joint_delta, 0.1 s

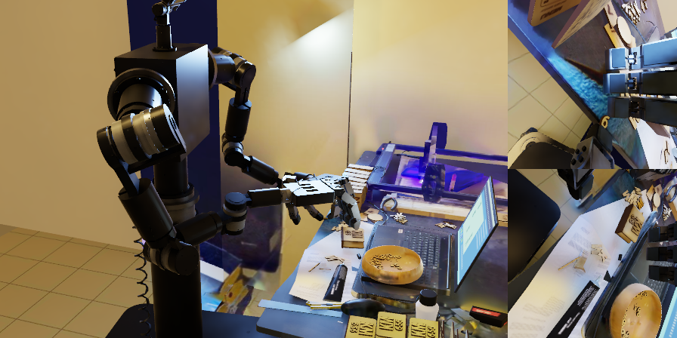R joints 108 -91 -130 -72 109 -26 -103, 410 66 122, -5 8 -100, -99 10 6, 114, tips -112 -40 144, -161 -173 131, -136 -195 131, -110 -215 122. L joints -69 -72 -134 61 -128 -90 -48, 435 344 4, 17 -17 -97, 97 -16 20, 16, tips -111 70 127, -93 93 120, -68 108 120, -46 127 114. Torso joints 32. Base. Camera 570 -1560 885, -20 92 -34, 98 21 0

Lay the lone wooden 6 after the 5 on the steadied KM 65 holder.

Rt500500500m500500500r500500500 L501499499508501503494499t500500500i500500500m500501500r500499500 B500500500
